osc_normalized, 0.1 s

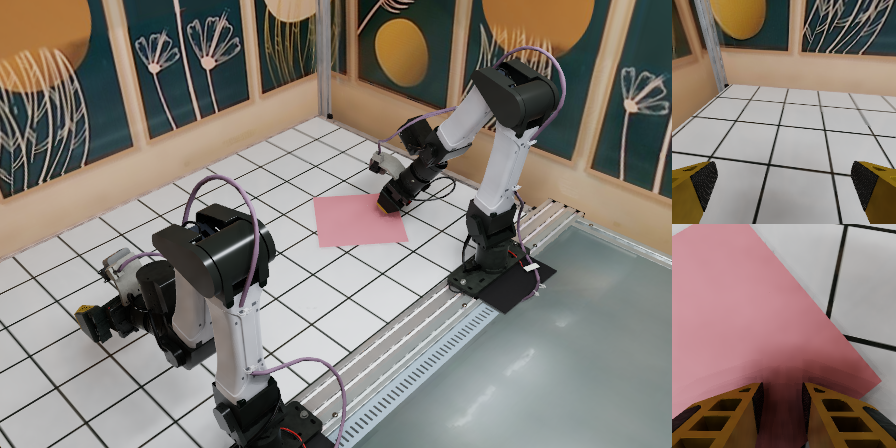R 296 -325 14, 57 16 -80, 24 -97 -2, 27. L 360 325 114, 98 13 -17, 13 -99 2, 93. Camera -486 635 853, 57 -58 -59, -72 -70 -1

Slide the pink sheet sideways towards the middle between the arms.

[-0.008, 0.045, -0.013, -0.011, 0.015, 0.013, 0.46, 0.000, 0.000, 0.000, 0.000, 0.000, 0.000, -1.00]
